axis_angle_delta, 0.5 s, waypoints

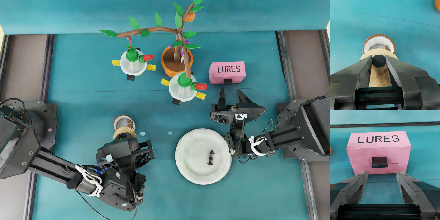R 125 -212 52, 97 -1 -25, -2 -100 -2, 44. L -29 133 100, 82 21 -54, 25 -97 0, 18. Camera -138 11 796, 26 0 -97, -1 -100 0

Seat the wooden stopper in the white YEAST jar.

right position: 0.0 -0.1 0.1; rotation: 0.58 -0.19 0.79 0.4; gripper: 4.4
left position: 4.2 1.2 -0.2; rotation: -0.19 0.98 0.05 9.2; gripper: 0.0
